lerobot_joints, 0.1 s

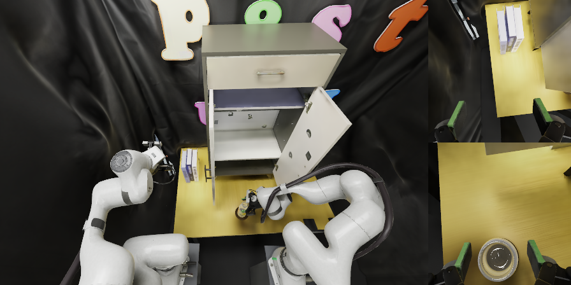R joints 121 -63 -129 -160 13 196 -117, 324 -109 158, 8 67 -74, 99 -12 0, 78. L joints 5 -63 6 -161 0 125 10, 344 355 601, 46 -1 -89, 0 -100 2, 91. Camera -92 64 1339, 64 3 -77, 3 -100 -1
{"right_j1.pos": 120.8, "right_j2.pos": -63.4, "right_j3.pos": -129.3, "right_j4.pos": -160.0, "right_j5.pos": 12.8, "right_j6.pos": 196.1, "right_j7.pos": -117.3, "right_grip.pos": 86, "left_j1.pos": 5.2, "left_j2.pos": -62.9, "left_j3.pos": 5.6, "left_j4.pos": -161.3, "left_j5.pos": 0.3, "left_j6.pos": 125.3, "left_j7.pos": 10.4, "left_grip.pos": 100}

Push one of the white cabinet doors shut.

{"right_j1.pos": 116.4, "right_j2.pos": -58.0, "right_j3.pos": -124.9, "right_j4.pos": -163.2, "right_j5.pos": 13.9, "right_j6.pos": 192.8, "right_j7.pos": -115.4, "right_grip.pos": 85, "left_j1.pos": 5.2, "left_j2.pos": -62.9, "left_j3.pos": 5.6, "left_j4.pos": -161.3, "left_j5.pos": 0.3, "left_j6.pos": 125.3, "left_j7.pos": 10.4, "left_grip.pos": 100}
